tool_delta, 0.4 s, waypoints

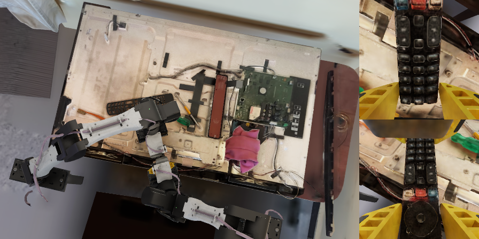R -65 1405 82, -23 66 72, 96 2 29, 47. L -98 1399 196, -1 98 -20, -96 -7 -29, 48. Camera 1471, 0 98 18, 100 0 0

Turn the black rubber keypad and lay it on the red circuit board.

R512474507467511522489 L499485489498500540494
